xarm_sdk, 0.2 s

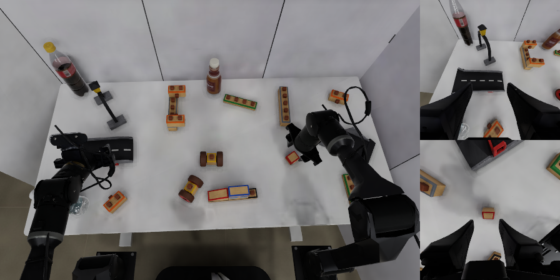R 326 -277 69, 6 -1 -100, -87 -49 -4, 51. L 300 330 182, 73 6 -69, 8 -100 -1, 68. Camera 2 13 852, 43 -1 -90, -2 -100 0
right.set_servo_cartesian([326.0, -277.0, 69.2, -177.5, -2.3, -61.0])
right.set_gripper_position(434)
left.set_servo_cartesian([299.6, 330.3, 181.6, -179.6, -46.7, 4.1])
left.set_gripper_position(576)

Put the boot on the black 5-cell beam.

right.set_servo_cartesian([324.5, -274.9, 65.4, -179.8, -1.0, -61.4])
right.set_gripper_position(443)
left.set_servo_cartesian([299.3, 330.2, 181.4, -179.6, -46.7, 4.1])
left.set_gripper_position(581)
